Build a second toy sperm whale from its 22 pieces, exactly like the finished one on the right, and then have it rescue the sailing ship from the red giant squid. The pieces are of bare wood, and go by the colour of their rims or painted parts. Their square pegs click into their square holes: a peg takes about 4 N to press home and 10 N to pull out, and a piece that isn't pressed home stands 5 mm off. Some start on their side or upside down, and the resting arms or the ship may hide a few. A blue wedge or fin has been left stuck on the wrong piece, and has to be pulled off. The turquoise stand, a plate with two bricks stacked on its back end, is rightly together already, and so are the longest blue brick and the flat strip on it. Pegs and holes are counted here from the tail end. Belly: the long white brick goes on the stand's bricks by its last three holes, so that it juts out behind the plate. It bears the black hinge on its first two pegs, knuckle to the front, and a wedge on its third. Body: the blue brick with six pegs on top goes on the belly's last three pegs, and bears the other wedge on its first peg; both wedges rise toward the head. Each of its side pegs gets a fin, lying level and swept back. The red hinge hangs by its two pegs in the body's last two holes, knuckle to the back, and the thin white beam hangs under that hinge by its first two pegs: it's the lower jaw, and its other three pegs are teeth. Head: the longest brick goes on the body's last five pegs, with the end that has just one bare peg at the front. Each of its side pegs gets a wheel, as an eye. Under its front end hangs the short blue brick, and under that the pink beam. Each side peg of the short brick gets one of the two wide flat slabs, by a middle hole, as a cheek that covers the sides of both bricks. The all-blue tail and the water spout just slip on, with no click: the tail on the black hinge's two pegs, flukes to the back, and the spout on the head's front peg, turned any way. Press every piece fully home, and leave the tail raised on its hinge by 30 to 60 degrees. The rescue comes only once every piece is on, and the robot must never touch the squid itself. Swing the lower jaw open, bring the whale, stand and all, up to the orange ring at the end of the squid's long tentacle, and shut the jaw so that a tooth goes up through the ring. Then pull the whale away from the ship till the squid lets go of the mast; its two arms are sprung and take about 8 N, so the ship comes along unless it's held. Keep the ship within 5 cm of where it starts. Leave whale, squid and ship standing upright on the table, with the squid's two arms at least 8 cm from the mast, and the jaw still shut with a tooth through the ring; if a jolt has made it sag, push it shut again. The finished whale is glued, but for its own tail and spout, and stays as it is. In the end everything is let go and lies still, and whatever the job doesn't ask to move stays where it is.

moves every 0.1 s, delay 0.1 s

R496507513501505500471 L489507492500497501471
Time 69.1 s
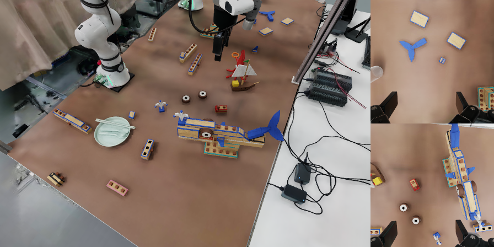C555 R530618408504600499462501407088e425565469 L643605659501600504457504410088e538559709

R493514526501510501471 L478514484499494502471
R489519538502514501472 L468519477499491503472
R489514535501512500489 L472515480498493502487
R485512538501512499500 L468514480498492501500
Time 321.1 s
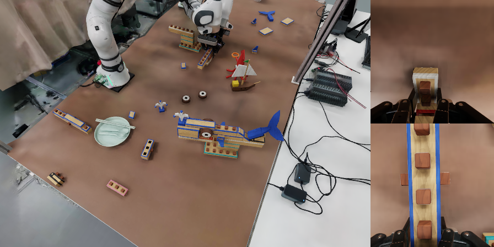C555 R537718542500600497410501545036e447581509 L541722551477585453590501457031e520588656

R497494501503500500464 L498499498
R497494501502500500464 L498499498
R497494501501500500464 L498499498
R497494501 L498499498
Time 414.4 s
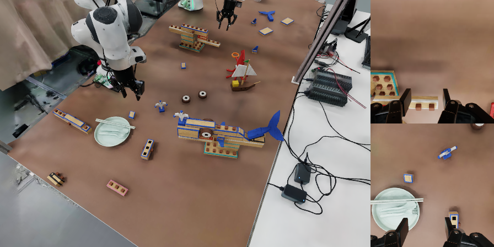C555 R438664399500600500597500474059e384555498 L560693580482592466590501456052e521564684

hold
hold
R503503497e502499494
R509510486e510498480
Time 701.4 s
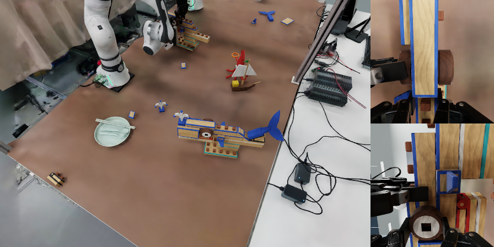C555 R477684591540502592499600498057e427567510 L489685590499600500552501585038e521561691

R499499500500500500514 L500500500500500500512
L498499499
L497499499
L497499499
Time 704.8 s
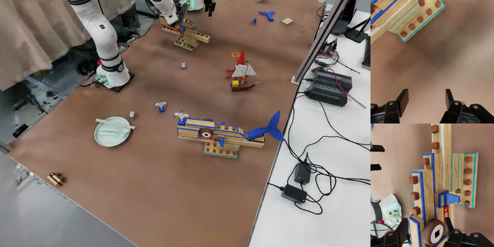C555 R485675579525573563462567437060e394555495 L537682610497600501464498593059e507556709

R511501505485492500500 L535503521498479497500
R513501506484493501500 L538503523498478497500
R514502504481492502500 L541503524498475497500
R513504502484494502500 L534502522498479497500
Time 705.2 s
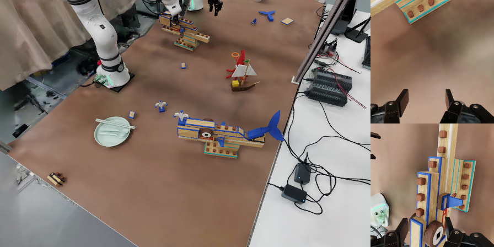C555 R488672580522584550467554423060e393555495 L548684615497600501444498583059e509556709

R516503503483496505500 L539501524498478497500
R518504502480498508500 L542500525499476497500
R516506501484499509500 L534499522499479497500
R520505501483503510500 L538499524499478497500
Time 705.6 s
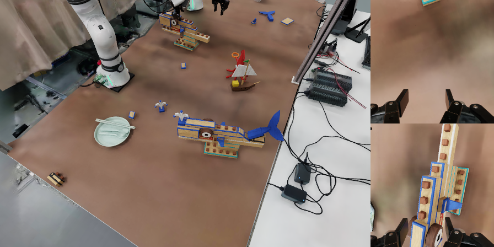C555 R490668581519591536465541416060e394555497 L557684619497600500430498571059e510556709

R523507500482504512500 L541499525499476497500
R521510500484504511500 L534499522499480496500
R524508502484505512500 L539499524500478496500
R525509501482506513500 L541499526500476496500
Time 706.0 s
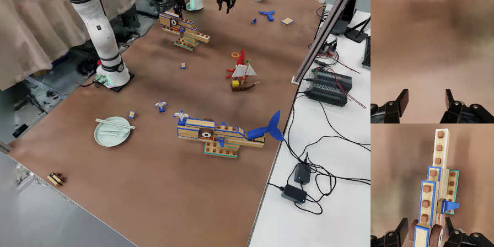C555 R492666582514596524458528413060e398555499 L565684623497600499419498559059e511556709

R522510499485505511500 L535500523500480496500
R525508500484506512500 L539500524500479497500
R527508498482507512500 L542500525500477497500
R524509496484506511500 L534501521501481497500
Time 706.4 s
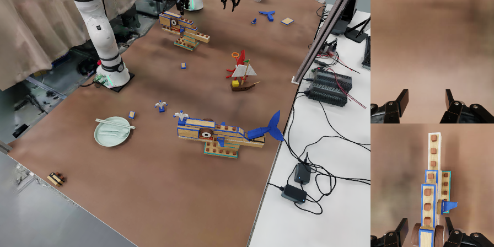C555 R495665582506599510450512414060e405557502 L575684628498600499409498542059e512556709

R522511498488503508500 L538501521501479497500
R518514497492501505500 L541502520500477498500
R513515494494500504500 L534502515500481498500
R510514492494499503500 L539502516500479499500
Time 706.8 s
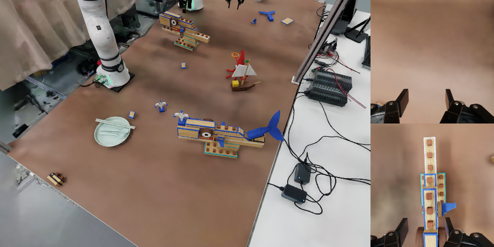C555 R499664584502600504446505416060e412559505 L584683634499600500403499524059e515556709

R509513491495499503500 L542503517500477499500
R508511494496499502500 L535502514500481499500
R508509496498500502500 L539503516500480500500
R505506498 L542503517500477500500
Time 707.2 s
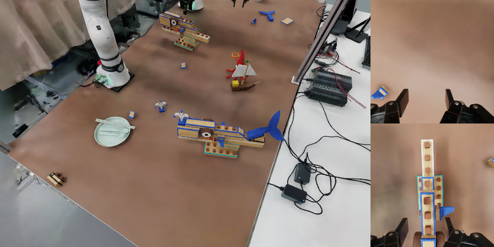C555 R500667582500600500447500415060e414560506 L594684638500600500400500506059e519556709

R502502499 L534503514500481500500
L538506515500480500500
R498497500 L540510517500478500500
R497497499 L534509514500481499500
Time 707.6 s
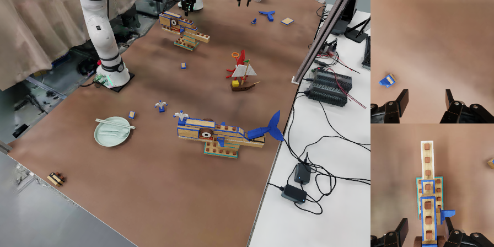C555 R501668582499600500447499415060e416561507 L603684643499600500401499487059e525556709

R498498498 L536515515500480499500
R498498498 L538521515500479499500
R498498497 L535521514500481499500
R498498497 L536526514500480500500
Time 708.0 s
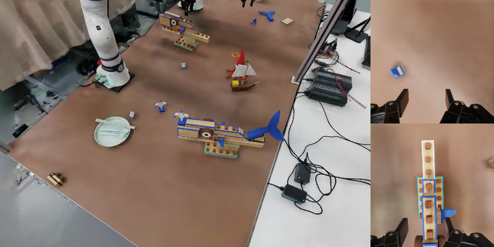C555 R501668583499600500447500415060e416561507 L613689648500600500405500468059e534558708

R498498497 L536528514499480500500
R498498498 L536528513499481499500
R498499498 L528522510499486499500
R498500498 L525519509500487499500
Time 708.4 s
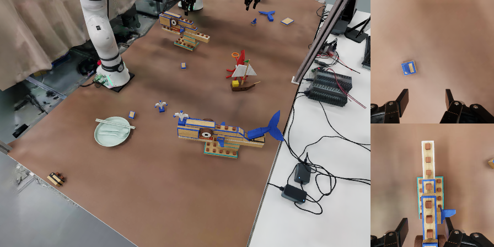C555 R501667583500600500447500415060e416561507 L621697651499600500411499453059e543561708

R498501498 L522515507500488499500
R498501498 L521512507500489499500
R498501499 L519511507500490499500
L517510507500492498500
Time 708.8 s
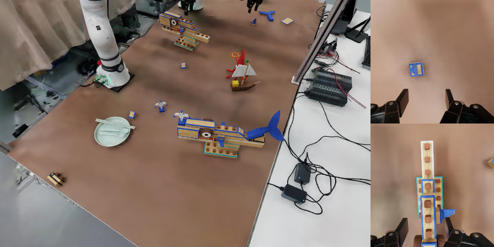C555 R501667582500600500447499415060e416560507 L625700653498600500415498447059e548563708

L515509506500492498500
L513508505500493498500
L513507505500493498500
L513506505500493498500
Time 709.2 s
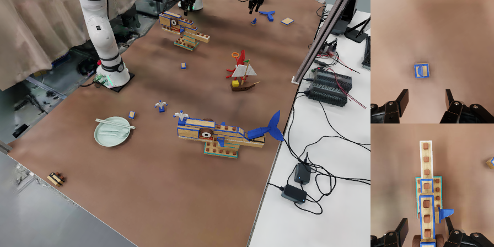C555 R500667582500600499447499415060e415560507 L628703654498600500418499443059e551564708

L512506505500494498500
L510504504500495498500
L508503503500497498500
L506501502500497498500
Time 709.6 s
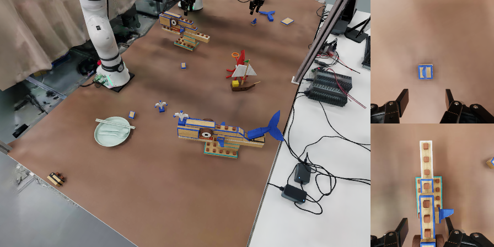C555 R500667582500600499447499415060e415560507 L629704655498600500420499440059e553565708

L506500502500497498500
L506500502500497498500
L505500502500498498500
L504500502
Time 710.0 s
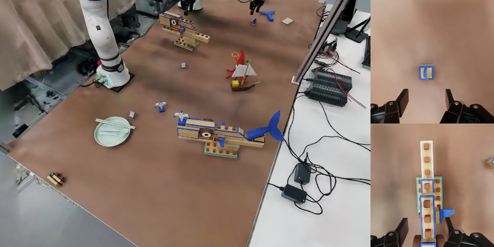C555 R501667582500600500447500415060e415560507 L630704655499600500421499439059e553565708

L502501501
hold
hold
hold
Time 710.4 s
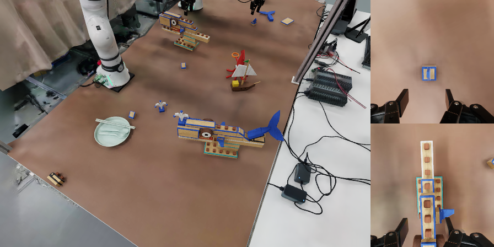C555 R501667582500600500447500415060e415560507 L631704655500600500421500439059e554566708

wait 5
R504514498 L503513497
R508527496 L506526493
R510535494 L507535490
R509539496 L506538491
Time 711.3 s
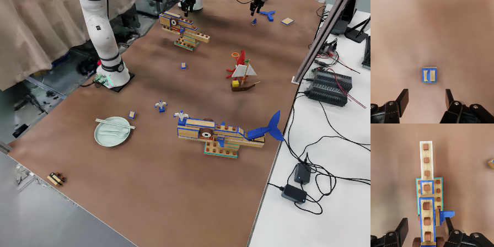C555 R501671581500600500446501416060e416561507 L631709654501600501421501439059e556567707

R508536499 L506534492
R506528501 L506524495
R506523502499497500482 L506517497
R506519501499497499482 L505511498
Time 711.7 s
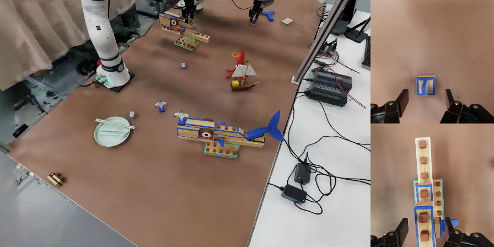C555 R502680580499600501445501416051e420562508 L632719653500600500421500439059e563572705

R506516501498497499483 L505509498
R505516500498497499500 L504508498
R505512500 L504506497
R505510501 L503506497
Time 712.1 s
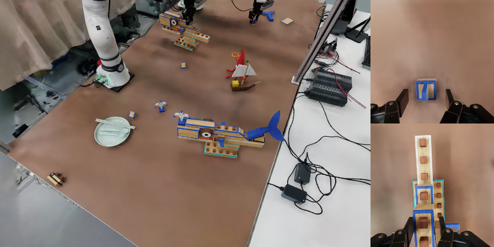C555 R502683580500600501446501416042e421563509 L632721653500600500421500439059e565574704

R505507501 L503507497
R505506501 L503506498
R505506501 L504506498
R505506501 L504505498
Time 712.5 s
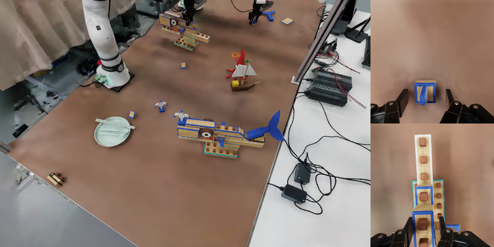C555 R502683580500600501446500416042e421563509 L632723653500600500421500439059e565574704

R504505502 L504503498
R504504502 L504502498
R503502502 L504501498
R503500502 L504500498
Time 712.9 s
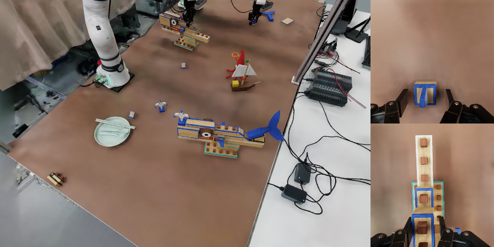C555 R503685580500600500448500415042e422564509 L632724653500600500421500439059e566575704

R503498502 L503500498
R502498502
R501498501
hold
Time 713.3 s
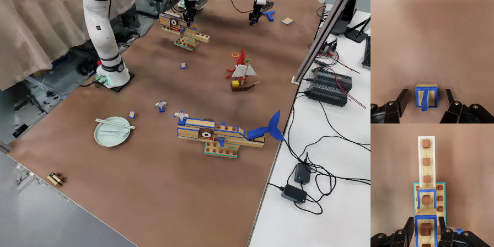C555 R504685581501600500448500415042e423564509 L633724652500600500421500439059e566575704

R498500499
R498500498
R498500498
R498500499
hold
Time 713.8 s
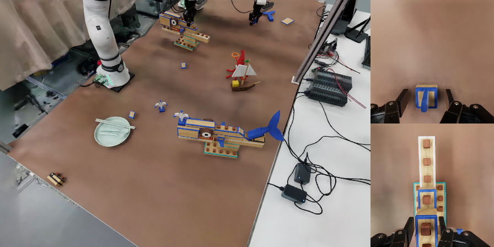C555 R503685581500600500448500415042e423564510 L633724652500600500421500439059e567575704

hold
hold
L499499501500500500460
L499499501500500500460
L499499501500500500460
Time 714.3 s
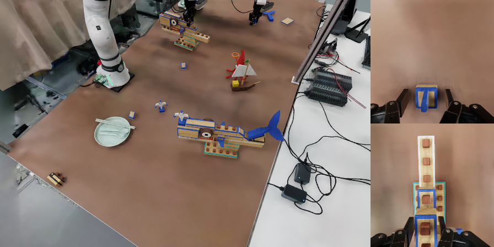C555 R503685581500600500448500415042e423564510 L633724652500600500421500439043e567575704

L499499501500500500460
L499499501500500500469
L499499501500500500469
L499499501500500500469
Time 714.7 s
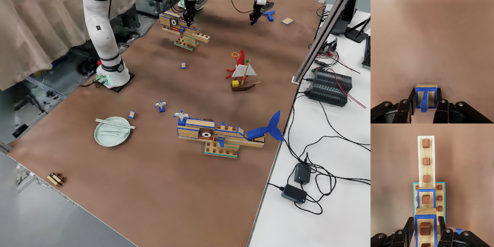C555 R503685581500600500448500415042e423564510 L633724652500600500421500439031e566575704

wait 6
L497476500
L495452499499499501490
L480436494495498505490
L465426490491498508490
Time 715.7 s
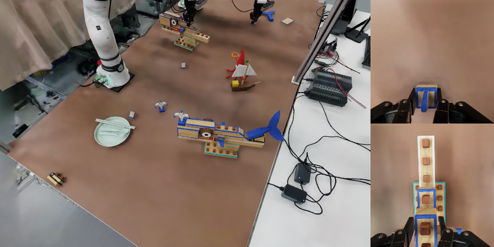C555 R503685581500600500448500415042e423564510 L633717651499600499422499437031e562572705

L451429488488499511490
L442435490487499512490
L438442489486499512490
L438445488485498512490
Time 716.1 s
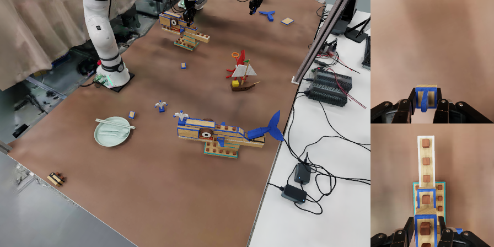C555 R503685581500600500448500415042e423564510 L616694645485598485426479436031e545562709

L442458488485498511490
L447470488486498510490
L450480489486498510490
L464488492489499507490
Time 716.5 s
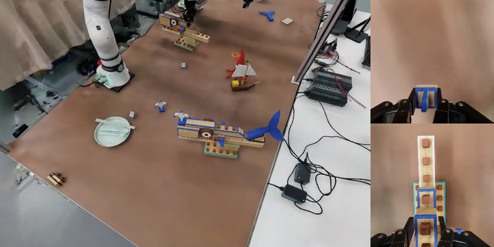C555 R503685581500600500448500415042e423564510 L601685640475593472432463437031e532558710

L465493490489499507490
L462495487488499508490
L456495483486498509490
L464496486488499507490
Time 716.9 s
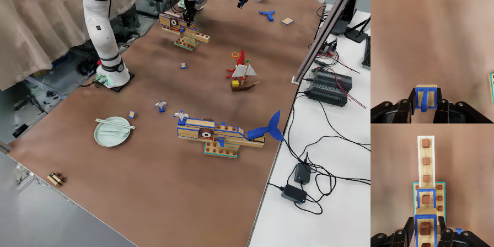C555 R503685581500600500448500415042e423564510 L590685637467586463437450440031e528557710

L463495486488499506490
L461494485487498507490
L456493482486497508490
L465494487489498506490
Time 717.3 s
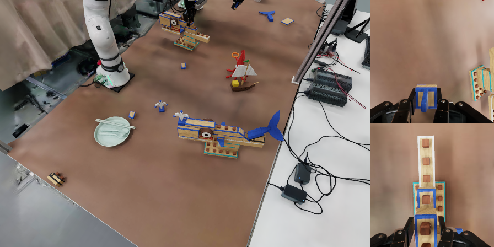C555 R503685581500600500448500415042e423564510 L580685633460579454443439444031e525556710

L465494487488498506490
L463493486487497506490
L458493483485497508490
L467494488488497505490
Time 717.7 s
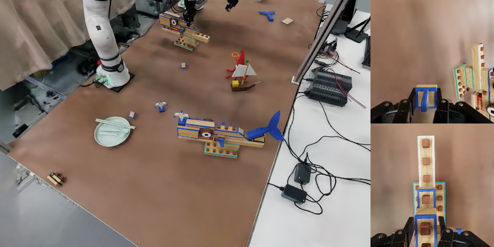C555 R503685581500600500448500415042e423564510 L568685628454570446451429449031e523556710

L467494488488497505490
L465493486487496506490
L460492484485496508490
L468494488488496505490
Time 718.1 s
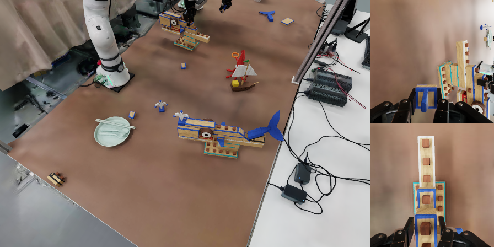C555 R503685581500600500448500415042e423564510 L555684624449559437460419457031e521556709

L468494488488496505490
L466494486487496506490
L461493484485495507490
L470495487488496505490
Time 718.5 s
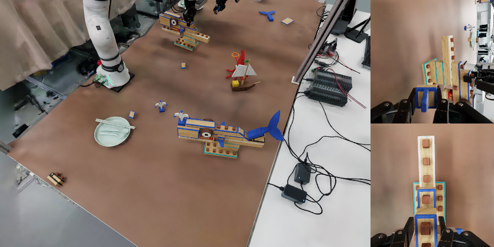C555 R503685581500600500448500415042e423564510 L545683620446548431468413464031e521556709

L468497487488496506490
L466497485488496507490
L461498482486495508490
L469501485489496506490
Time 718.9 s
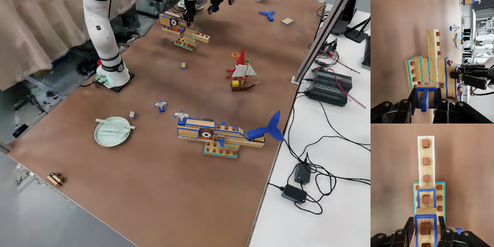C555 R503685581500600500448500415042e423564510 L534681617445537425476407473031e521556708

L467505484489496507490
L466506482488495508490
L461507480486495510490
L469509484489495508490
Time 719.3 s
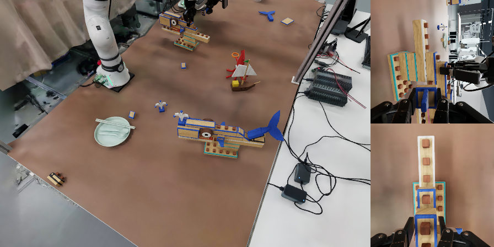C555 R503685581500600500448500415042e423564510 L523681613444524421484403482031e526557705

L470516484489495508490
L471521483489494508490
L469524481489494508490
L475523482490495507490
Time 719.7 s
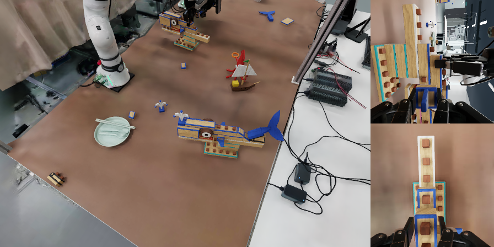C555 R503685581500600500448500415042e423564510 L513685611444512418492401491031e539562699

L480520477492495505490
L486516473494495504490
L489513473496495502490
L490510476497496501490
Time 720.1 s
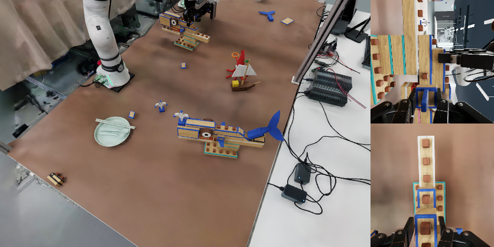C555 R503685581500600500448500415042e423564510 L506689606445503417499400497031e553570692

L491508479497497500490
L493507482497497499490
L494507483498496499490
L495507484498496499490
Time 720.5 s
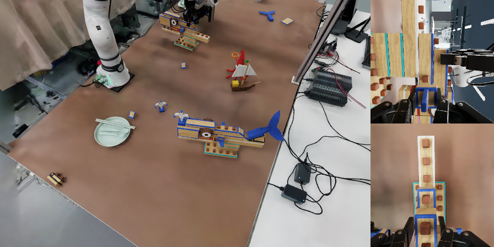C555 R503685581500600500448500415042e423564510 L504690603445501417501400498031e556573689

L494507485498496499490
L494507485498497499490
L496506487498497498490
L498505489498497498490
